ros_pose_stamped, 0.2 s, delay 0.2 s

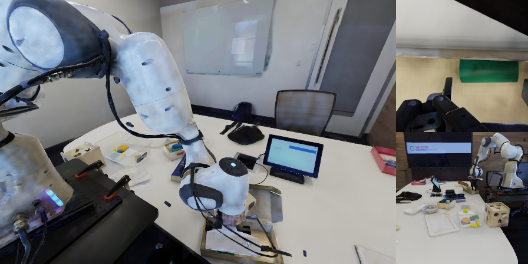R 257 -526 37, 0 -1 -100, -36 93 -1, 73. Camera -49 -613 633, 76 47 -46, 51 -86 -2
pose: {position: {x: 0.2571, y: -0.5255, z: 0.0370}, orientation: {x: 0.182, y: -0.983, z: 0.007, w: 0.003}}
gripper: {position: 0.0728}

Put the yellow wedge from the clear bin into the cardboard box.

pose: {position: {x: 0.2515, y: -0.5148, z: 0.1552}, orientation: {x: 0.182, y: -0.983, z: 0.001, w: -0.001}}
gripper: {position: 0.0673}
